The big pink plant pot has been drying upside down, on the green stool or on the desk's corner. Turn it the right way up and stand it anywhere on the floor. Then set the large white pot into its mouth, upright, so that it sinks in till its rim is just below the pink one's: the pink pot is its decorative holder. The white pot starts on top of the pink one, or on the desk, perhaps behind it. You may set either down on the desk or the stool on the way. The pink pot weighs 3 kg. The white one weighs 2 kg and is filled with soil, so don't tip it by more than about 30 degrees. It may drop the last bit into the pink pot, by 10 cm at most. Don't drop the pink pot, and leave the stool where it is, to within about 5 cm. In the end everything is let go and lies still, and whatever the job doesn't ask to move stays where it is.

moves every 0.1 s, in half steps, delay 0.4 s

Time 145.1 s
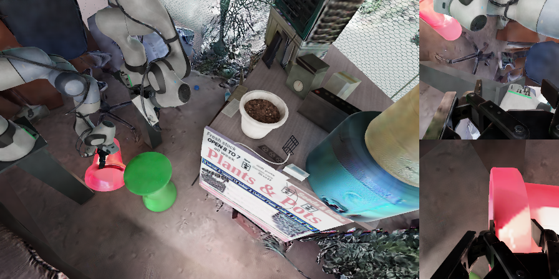C556 R349810395467587464465524591053e363640417 L430676420431560541448420530084e433542453

R506436608485480495490
R508440611485478495490
R511442614484472493490
R511444617484468493490
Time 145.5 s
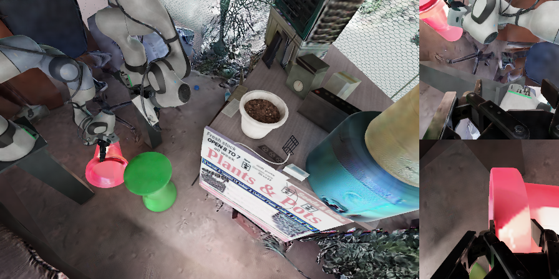C556 R350803404473584453461534585053e353634427 L430676420431560541448420530084e433542453

R506448621485464492490
R502452619485462489490
R493456619485460489490
R488458618487458488490
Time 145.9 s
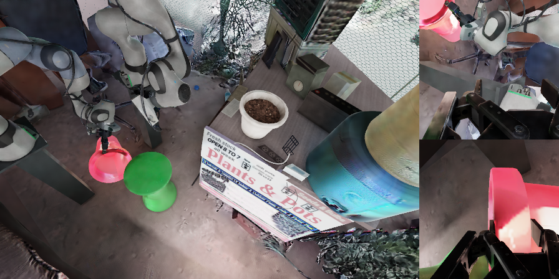C556 R353796416483581443452543576053e342630434 L430676420431560541448420530084e433542453

R481464613487456488490
R478468610488454486490
R475474603488452486490
R470478597488452486490
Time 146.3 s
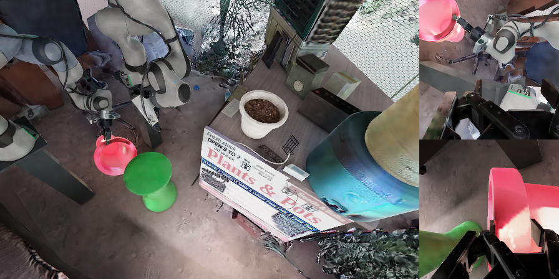C556 R356791429499576435441552562053e331629438 L430676420431560541448420530084e433542453

R463482589490452485490
R459486582491452484490
R454490573493452485490
R449492567494452484490
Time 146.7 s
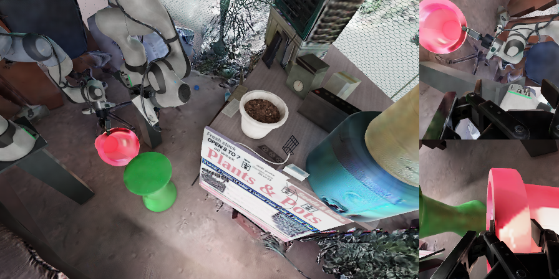C556 R354786443520572433432559544052e319630440 L430676420431560541448420530084e433542453

R444496558494452484490
R441498551496452483490
R437500540496452483490
R436502533499452483490
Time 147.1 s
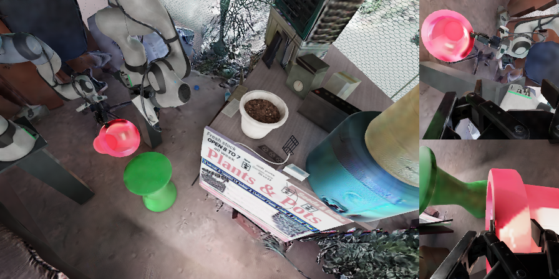C556 R350782455541567438429566524052e307632440 L430676420431560541448420530084e433542453

R433506523499452483490e438512482
R434508515500452484490e443510483
R432510500503454485490
R433512489504454486490
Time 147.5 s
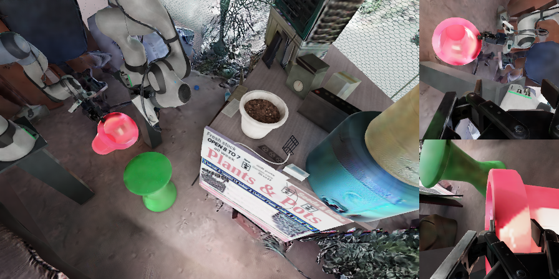C556 R342780462561561449431572505052e294634439 L430676420431560541448420530084e433542453

R432516476505454488490e446498480
R430518467505452490490e451496479
R431520456506452492490
R432524445505454496490
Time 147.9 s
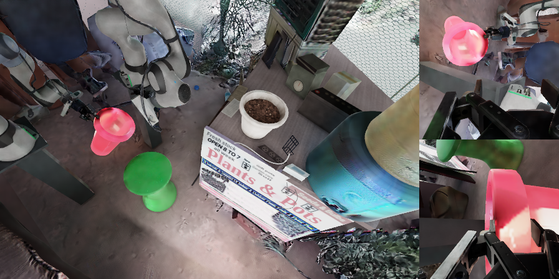C556 R333778466577554467439579488052e284635435 L430676420431560541448420530084e433542453

R433526434504454499490e455494478
R431530425501454502490e466496482
R433534415498458504490
R436538413497464508490
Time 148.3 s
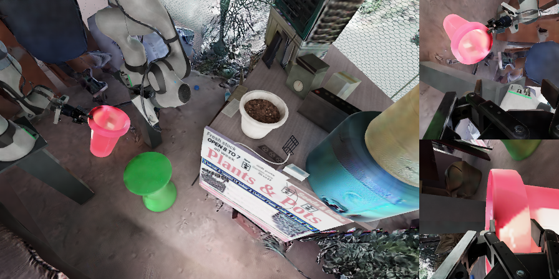C556 R323778464588547490452585476052e273634431 L430676420431560541448420530084e433542453

R440542417495468510490e502508499
R443546420493468511490e503516497
R445550423493476511490
R455552428495482510490
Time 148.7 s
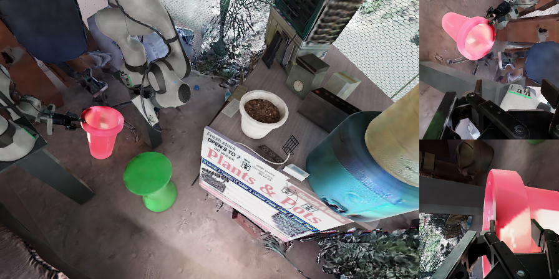C556 R315779455590541512464588469052e266634427 L430676420431560541448420530084e433542453

R462552440495488510490e521538503
R464550455497490508490e528542505
R471546469497494508490
R478544477497500508490
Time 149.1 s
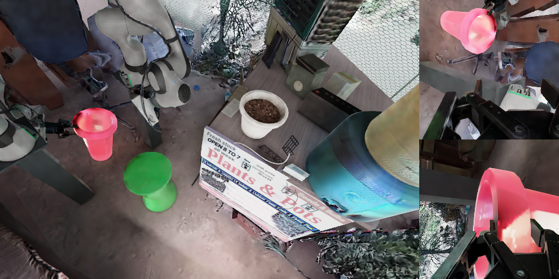C556 R307781443588541524468588464053e264635425 L430676420431560541448420530084e433542453

R484542490497502508490e556536523
R488540495497502508490e564538529
R492538497498504510490
R495538497498506510490
